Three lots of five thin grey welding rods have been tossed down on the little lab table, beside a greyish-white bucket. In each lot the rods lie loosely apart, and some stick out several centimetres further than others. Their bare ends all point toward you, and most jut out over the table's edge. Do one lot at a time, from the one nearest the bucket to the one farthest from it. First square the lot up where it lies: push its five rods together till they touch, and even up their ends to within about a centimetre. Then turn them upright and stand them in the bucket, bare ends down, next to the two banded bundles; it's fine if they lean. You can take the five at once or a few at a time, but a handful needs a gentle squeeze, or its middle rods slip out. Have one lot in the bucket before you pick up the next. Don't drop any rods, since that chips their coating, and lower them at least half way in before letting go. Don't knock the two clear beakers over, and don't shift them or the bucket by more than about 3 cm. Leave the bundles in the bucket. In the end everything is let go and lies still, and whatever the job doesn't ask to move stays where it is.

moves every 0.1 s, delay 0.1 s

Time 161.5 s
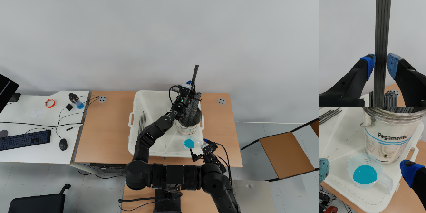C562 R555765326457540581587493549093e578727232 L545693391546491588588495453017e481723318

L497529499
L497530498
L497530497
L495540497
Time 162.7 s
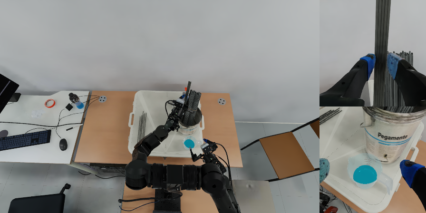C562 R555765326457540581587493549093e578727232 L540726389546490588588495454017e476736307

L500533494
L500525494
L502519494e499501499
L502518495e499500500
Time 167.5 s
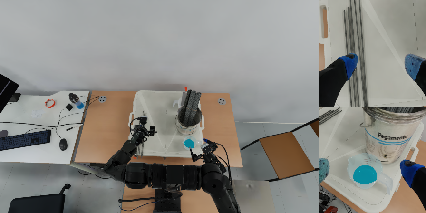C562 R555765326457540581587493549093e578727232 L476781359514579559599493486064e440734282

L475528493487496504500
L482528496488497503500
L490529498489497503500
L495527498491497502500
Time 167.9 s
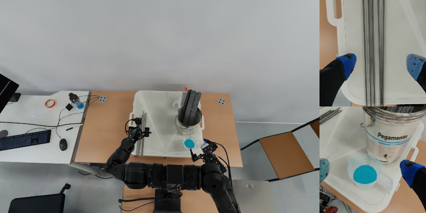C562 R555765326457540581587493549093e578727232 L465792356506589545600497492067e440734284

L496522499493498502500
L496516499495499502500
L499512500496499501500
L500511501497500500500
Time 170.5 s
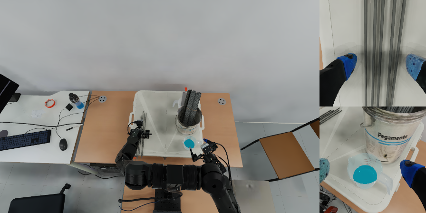C562 R555765326457540581587493549093e578727232 L464813357500595532600501496064e452739293

L501502498499499500488
L501502498499500500488
L501502498499500500488
L501502497499500500488
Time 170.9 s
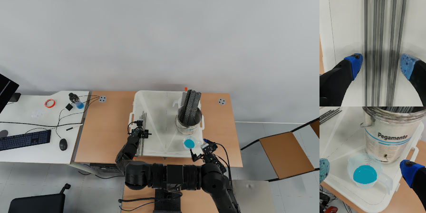C562 R555765326457540581587493549093e578727232 L464813357500595532600501496048e452739293

L501502497499500499488
L501502497499500499488
L501502497499500500488
L501502497499499500488
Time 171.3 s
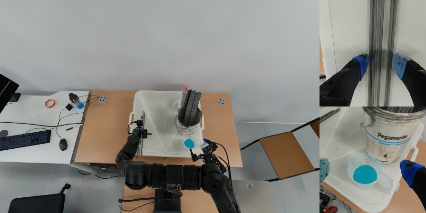C562 R555765326457540581587493549093e578727232 L464813357500595532600501496031e452739293

L501502497499499500488
L501502497499500499488
L502502497499500499492
L501502497499500499495
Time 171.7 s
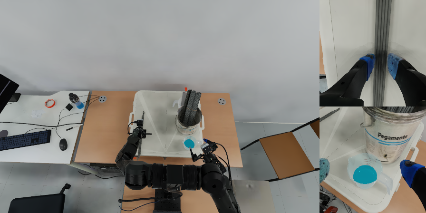C562 R555765326457540581587493549093e578727232 L464813357500595532600502497017e452739293

L501502497
L501502497
L501502497499500500506
L501502497
L501502497
L501502497
L501502497
L501502497
L501502497
L501501497
L501501498
L500501498
L500501498
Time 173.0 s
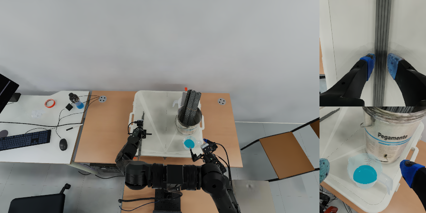C562 R555765326457540581587493549093e578727232 L464813357500595532600502497017e452739292

L500501498
L500500492
L500498486
L498499480
L497499479
L495499482
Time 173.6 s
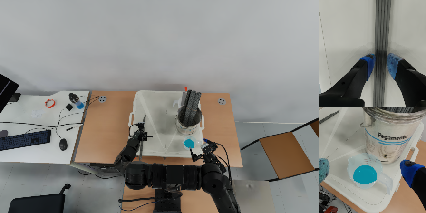C562 R555765326457540581587493549093e578727232 L466813351502595532600500495017e450739288

L495499485
L496499492500499500514
L495499497500499500511
L494499500500499501506
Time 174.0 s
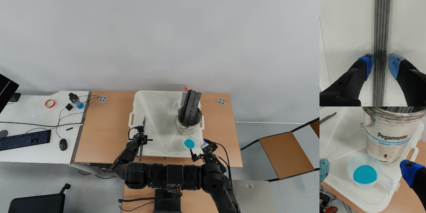C562 R555765326457540581587493549093e578727232 L467813346503595532600499495024e447739284

L493500501
L493499501
L493499501
L493491497502504501511
L493482494504509501511
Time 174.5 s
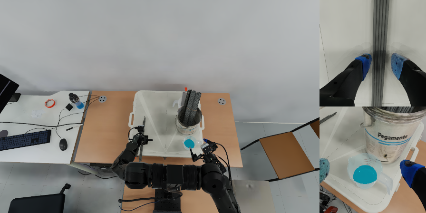C562 R555765326457540581587493549093e578727232 L466812345503595531600499494029e446739283

L495479492506515500517
L499479491508518499511
L499486489509519499511
L500492488509519499506
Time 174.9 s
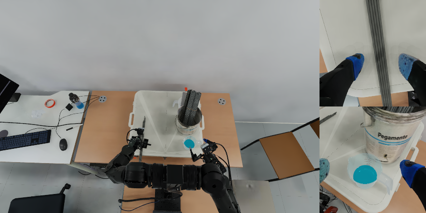C562 R555765326457540581587493549093e578727232 L466807340512593536597498474048e439734278

L500495489508519499507
L501496488507519499505
L500495489508519499507
L500495489508519499505
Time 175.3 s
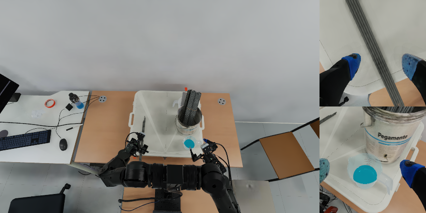C562 R555765326457540581587493549093e578727232 L468805335525588540586499449057e434729273

L500496488508519499507
L500496489508519499505
L500497488507519499507
L499497489507519499505
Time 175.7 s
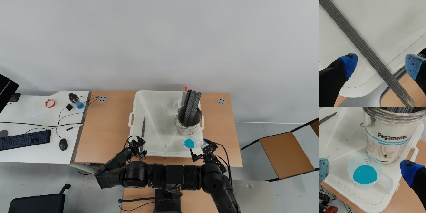C562 R555765326457540581587493549093e578727232 L470804329539583540569502428065e430725272

L499497489507519499507
L499497489508519499500
L499497489508519499506
L499497489507519499500
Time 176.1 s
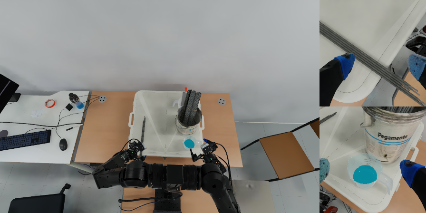C562 R555765326457540581587493549093e578727232 L472804323552578536547509412073e429723272

L499497490507519499507
L500496491508518499505
L500495492508518499507
L500496491508519499505
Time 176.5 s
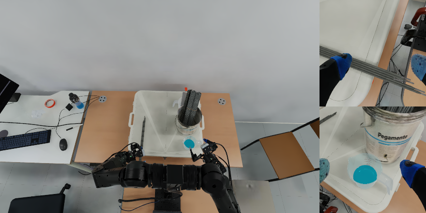C562 R555765326457540581587493549093e578727232 L473804315563573526522515404080e428722272

L499496492509519499507
L499496492509518499505
L499497489508517499507
L499498489507515499505
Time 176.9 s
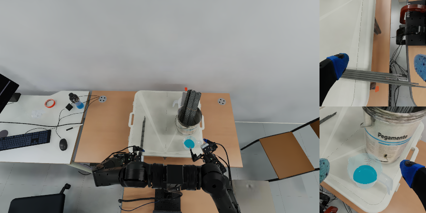C562 R555765326457540581587493549093e578727232 L474803309571569515497524403089e428721273

L498498491506512499500
L498498495505508500500
L497499497504505500500
L497499497503504500500e500501496
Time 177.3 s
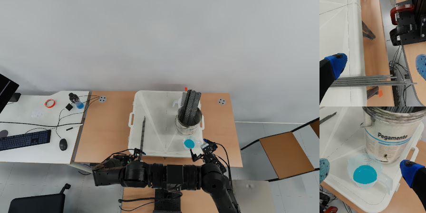C562 R555765326457540581587493549093e578727232 L475803304574567508483530406092e428721274

L497500497502504500500
L498499497502503500500
L499499497503503500500
L499499498503503500500
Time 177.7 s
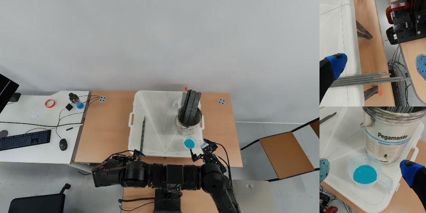C562 R555765326457540581587493549093e578727232 L473804301573568506478531407092e428721273

hold
L499498503
L499498503
L499498503
L499498504
L499498504
L500498504
L499498504
L499498504
L500498503
L500499503
L500499504
L499499504
L499498504
L498498504
L499499504
L499499504
L499499503
L499499503
L499498504
L499498504
L499499504
L499499504
L499499504
L499499503
L500509504
L503520504501501500500
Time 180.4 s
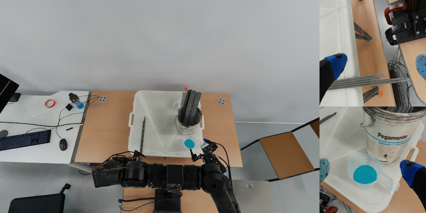C562 R555765326457540581587493549093e578727232 L473804300573568505476532408092e428722272

L505522505
L505518505
L502509511
L501503517
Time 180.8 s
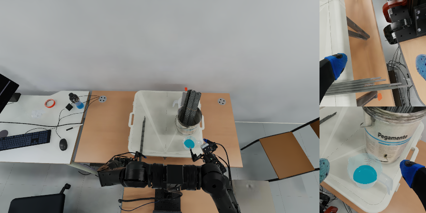C562 R555765326457540581587493549093e578727232 L474812300573568504476532409092e433728274

L500499525
L500499527
L501499529
L501499529
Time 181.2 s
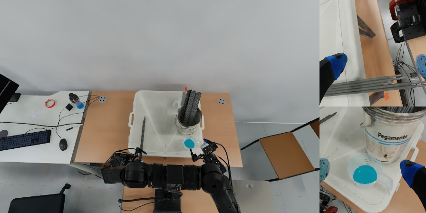C562 R555765326457540581587493549093e578727232 L475812308574568504476532409092e435730278

L500499526
L500499523
L500499517
L501499514
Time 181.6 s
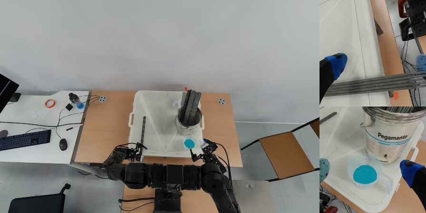C562 R555765326457540581587493549093e578727232 L475812316574568505476533409092e438732282

L500495498
L499492485
L493477486497494500500
L484466496495487502500
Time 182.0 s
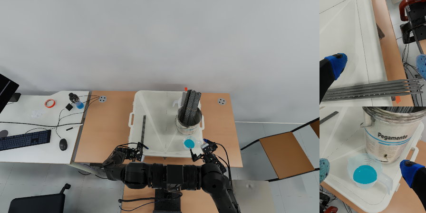C562 R555765326457540581587493549093e578727232 L477810315574567505477532408092e436731281

L488473510495484502495
L495487517494483502495
L499497518493482502492
L499496519494482502495
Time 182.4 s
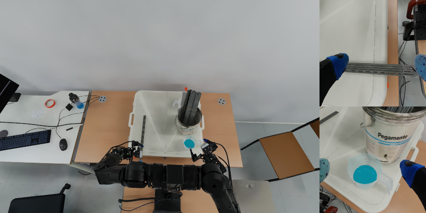C562 R555765326457540581587493549093e578727232 L471803319568571517499524403087e430724276

L498496520494482502493
L500496519494482501495
L500496520494482501492
L501496519494482501495
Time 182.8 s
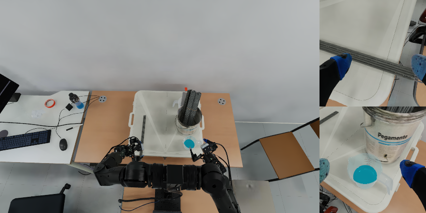C562 R555765326457540581587493549093e578727232 L470802326559576527525515404079e430724274

L500496520494482502493
L500497520494482502495
L501497522495482501492e503504507
L500497524495481501494e504504509
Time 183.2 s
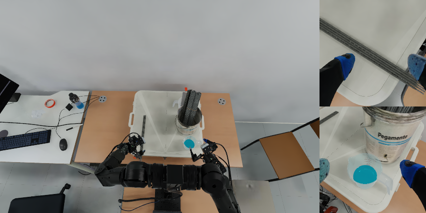C562 R555765326457540581587493549093e578727232 L469802333548581533549507413070e432727274

L499498524495482502492
L500498525495482502495
L500499526495481502493
L500499527496481502495
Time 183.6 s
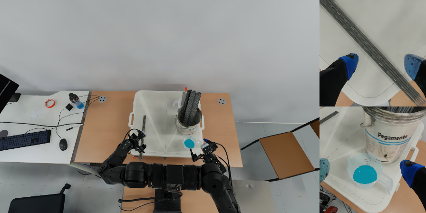C562 R555765326457540581587493549093e578727232 L469803340535586536570501429061e434730277

L499500526496481502493
L499500526495481501495
L499500526495481501492
L498500526495480502495
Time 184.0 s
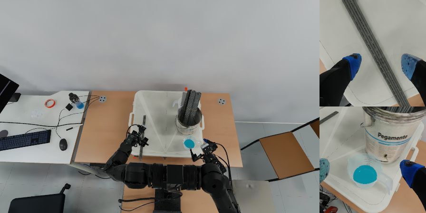C562 R555765326457540581587493549093e578727232 L468804348522591536586499449052e440735282

L499500526495480502493
L500499525495482501495
L500498518497489500500
L499498515498490501495
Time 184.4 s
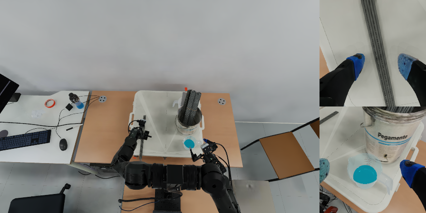C562 R555765326457540581587493549093e578727232 L468806356510594533596499472045e447738289

L497500513498490501495
L500499514498491500500
L499499513498492501500
L499498510499494501500
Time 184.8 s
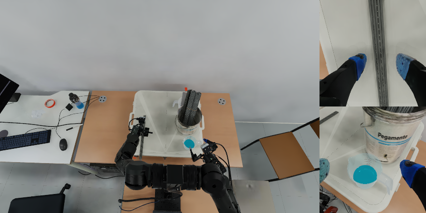C562 R555765326457540581587493549093e578727232 L467806359505595530599499484040e452738294

L500498510500494500500
L499499510499493501500
L499499511499493501500
L500497509500496500500
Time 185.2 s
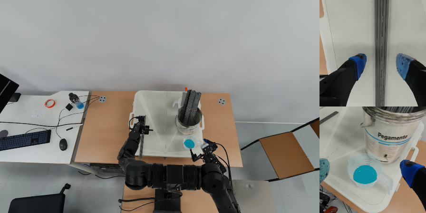C562 R555765326457540581587493549093e578727232 L467807362502596528600501493040e455738297

L499497505
L499498503
L499498503
L499498503
L500497503
L500497503
L499498502
L499498502
L499498502
L499498502
L499498502
L499498502
L499499502
hold
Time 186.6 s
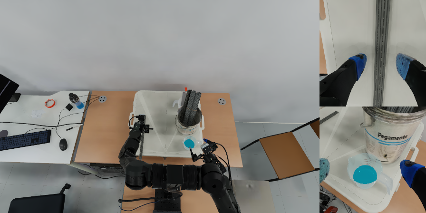C562 R555765326457540581587493549093e578727232 L467807363501596528600500495040e456738299

hold
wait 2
L500504507
L501508512
L503508513
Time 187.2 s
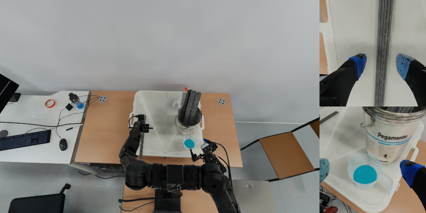C562 R555765326457540581587493549093e578727232 L466807365500596528600501496040e457737300

L503506509
L502507505
L501507503
L502508502
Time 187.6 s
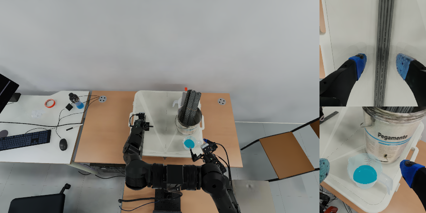C562 R555765326457540581587493549093e578727232 L467810368501596528600500496040e462735305

L502506502
L502507501
L502508500
L501506499
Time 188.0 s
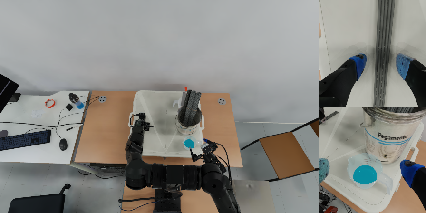C562 R555765326457540581587493549093e578727232 L467812369501596528600500496040e465734308

L502503498
L501502498
L501502498499501500495
L501502498499501500495
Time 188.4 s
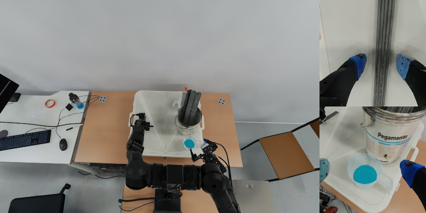C562 R555765326457540581587493549093e578727232 L467813370501596529600500496039e466733309

L502502498499501500493
L503502498499501500493
L504502498500501500493
L504501498500501500493
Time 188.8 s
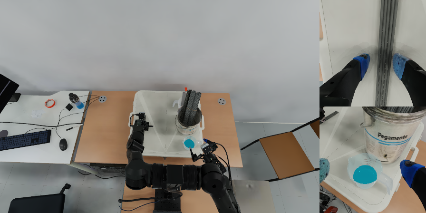C562 R555765326457540581587493549093e578727232 L466813370500596528600501496030e467732310

L503502497499501500493
L500502497499500500493
L500502498499500500493
L500502498500500500493
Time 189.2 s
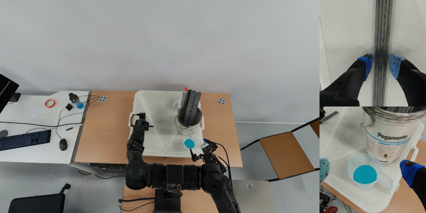C562 R555765326457540581587493549093e578727232 L467813370501596528600501496021e467733309

L500502498499500500493
L501502497499501500493
L500502497499500500495
L500502497500500500495
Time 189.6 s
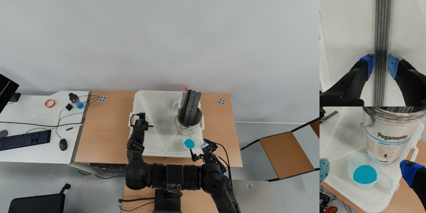C562 R555765326457540581587493549093e578727232 L467813370501596528600501496017e467733310

L500502497500500500506
L501502497
L500502497
L500502497
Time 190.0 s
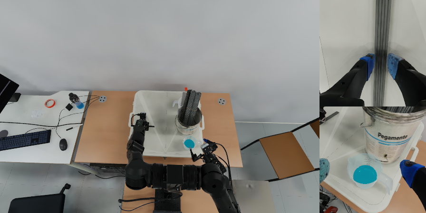C562 R555765326457540581587493549093e578727232 L469813370501596529600500495017e467733309

L500502497
L500502498
L499502498
L499502498
